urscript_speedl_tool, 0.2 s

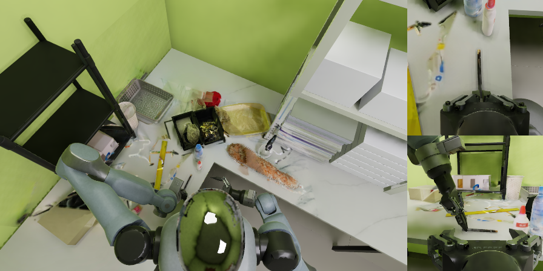R 33 1141 270, -93 20 30, 31 0 95, 103. L -91 1201 266, 17 92 34, 90 0 -44, 7. Camera 1211, 1 90 44, 100 -1 0

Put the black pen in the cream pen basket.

speedl(in_tool([0.000, 0.000, 0.000, 0.00, 0.00, 0.00]), a=5) # right
rq_move(0) # right
speedl(in_tool([0.012, -0.010, -0.036, 0.00, -0.12, 0.00]), a=5) # left
rq_move(255) # left
